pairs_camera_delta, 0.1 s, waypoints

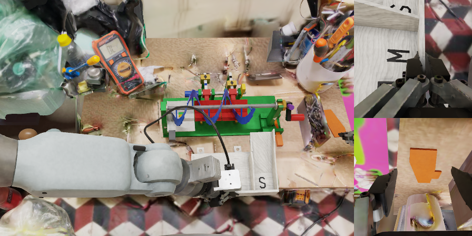R 488 41 859, -8 -6 100, -98 17 -7, 62. L 155 194 795, 65 32 69, 3 90 -44, 6. Camera 844, -1 -44 -90

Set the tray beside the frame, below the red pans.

R: position x=-2 y=-1 z=+0 rotation rx=+0.1 ry=-0.5 rz=-0.5 grip=+1 | L: position x=+5 y=-4 z=+3 rotation rx=-0.6 ry=+0.4 rz=+0.6 grip=-6
